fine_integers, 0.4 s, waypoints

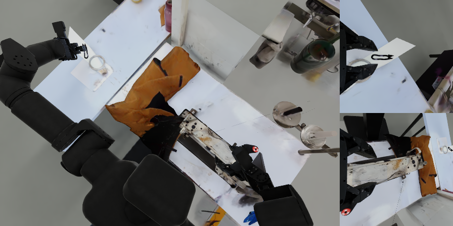R 315 -157 237, 12 48 -87, 97 -26 -1, 73. L 257 796 95, 29 41 -87, 82 -58 0, 41. Camera 169 36 1076, 15 12 -98, 65 -76 0
31476,-15662,23723,-21925,-16746,-5687,7283,25729,79608,9450,-25048,-12984,-6713,4115

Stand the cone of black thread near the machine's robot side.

34916,-17724,28297,-21904,-16844,-5848,6938,25747,79657,9444,-25062,-12966,-6721,4158
